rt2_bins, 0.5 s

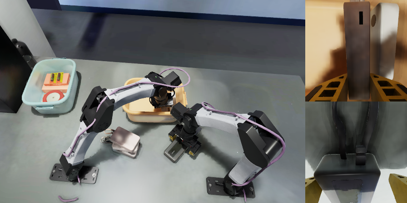R 164 -132 29, -16 8 -98, -60 -80 3, 91. L 346 -31 86, 27 -16 -95, 8 -98 19, 27. Camera -177 5 863, 57 2 -82, 8 -100 3

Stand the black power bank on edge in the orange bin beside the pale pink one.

0 128 129 125 129 127 128 122 131 117 125 129 128 128 255
